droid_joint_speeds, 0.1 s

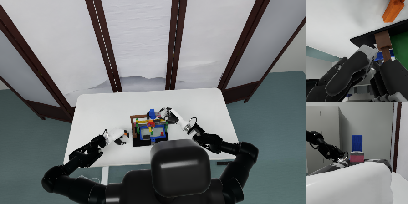R joints 54 -35 13 98 -24 -23 16, 431 -8 280, -3 98 20, 100 3 0, 23, tips -18 140 185, -14 180 189, -25 143 149, -46 148 144, -68 151 138. L joints -37 56 -24 -93 92 0 -6, 376 200 67, -20 -67 -71, 92 -39 10, 34, tips 44 115 189, 44 187 194, 49 130 149, 69 134 140, 89 138 129. Camera -104 41 1182, 57 -2 -82, -4 -100 -1

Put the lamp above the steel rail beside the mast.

[0.00, 0.00, 0.00, 0.00, 0.00, 0.00, 0.00, 1.00, 0.000, 0.000, 0.000, 0.000, 0.000, 0.000, 0.000, 0.000, 0.000, 0.000, 0.000, 0.000, 0.000, 0.000, 0.000, -0.37, -0.18, 0.13, 0.06, 0.50, -0.36, 0.35, 0.58, 0.000, 0.000, 0.000, 0.000, 0.000, 0.000, 0.000, 0.000, 0.000, 0.000, 0.000, 0.000, 0.000, 0.000, 0.000]
